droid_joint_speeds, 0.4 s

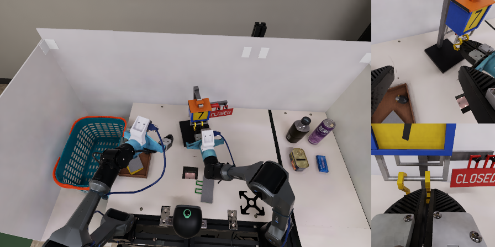R joints 51 110 -49 50 -55 -25, 409 -9 124, 96 21 -20, 21 -98 0, 5. L joints -14 55 -45 -21 31 22, 305 175 232, 75 -36 -56, -39 -92 7, 96. Camera -142 44 952, 57 2 -82, 6 -100 1

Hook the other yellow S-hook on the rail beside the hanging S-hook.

[0.01, 0.00, 0.00, 0.03, -0.01, -0.01, 0.82, 0.00, 0.00, 0.00, 0.00, 0.00, 0.00, 0.00]
